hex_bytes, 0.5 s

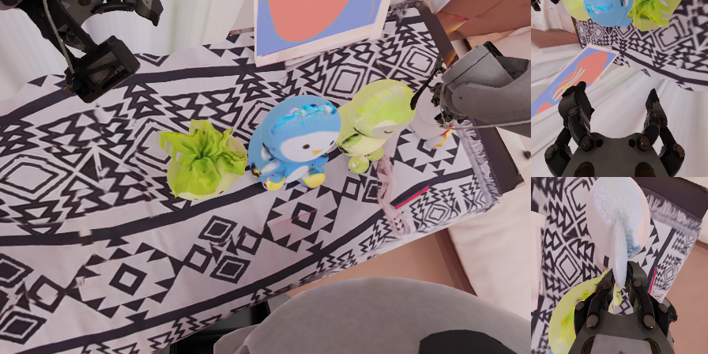R 586 698 358, 42 87 26, 64 -8 -77, 13. L -55 482 304, 60 77 21, -70 64 -33, 95. Camera 856, 25 94 24, 97 -26 0

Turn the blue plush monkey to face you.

85E6FA8205E17B1BACFFF800800800800800800332
